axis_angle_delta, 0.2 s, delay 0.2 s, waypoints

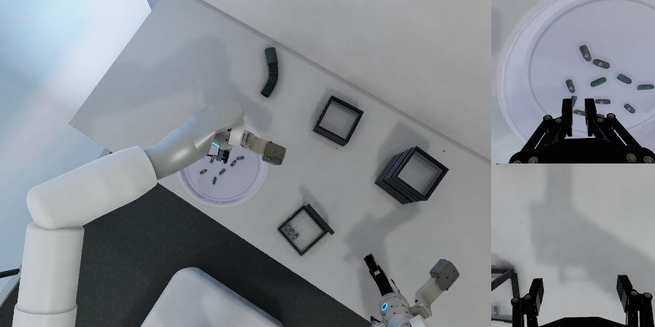R 469 -225 98, 36 12 -93, -30 -92 -24, 72. L 533 227 55, 0 0 -100, -96 -27 0, 13. Camera 397 95 1158, 11 7 -99, 53 -85 0

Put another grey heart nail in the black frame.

right position: 0.0 0.0 0.0; rotation: -0.31 0.67 -0.67 0.2
left position: 0.3 0.8 -1.6; rotation: 0.02 0.01 1.00 7.7; gripper: 1.2
